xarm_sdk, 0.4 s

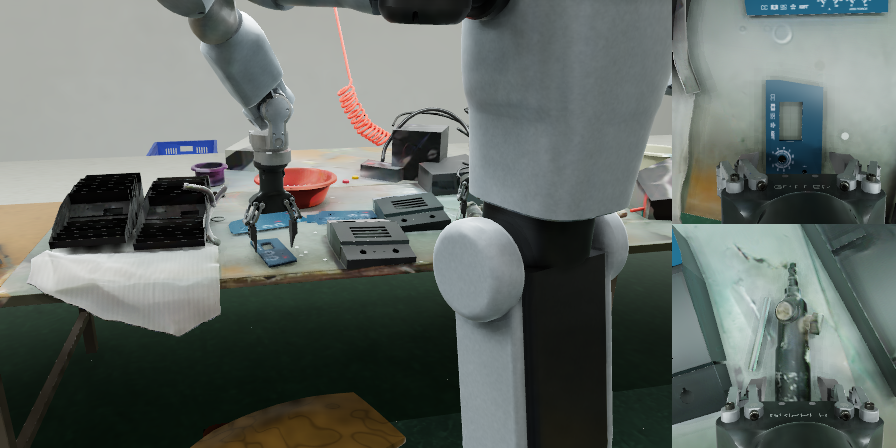R 432 -301 19, 18 -12 -98, -58 -82 0, 55. L 507 199 19, 0 1 -100, -10 -99 -1, 77. Camera -522 625 449, 82 -46 -32, -49 -87 0
right.set_servo_cartesian([431.9, -301.1, 19.3, -179.8, -12.7, -35.3])
right.set_gripper_position(456)
left.set_servo_cartesian([507.5, 199.0, 18.5, -179.6, -0.1, -5.8])
left.set_gripper_position(645)

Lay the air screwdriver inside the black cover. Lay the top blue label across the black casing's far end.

right.set_servo_cartesian([432.8, -302.1, 20.1, -180.0, -12.9, -35.1])
right.set_gripper_position(448)
left.set_servo_cartesian([507.6, 199.0, 16.4, -179.7, -0.1, -5.8])
left.set_gripper_position(636)
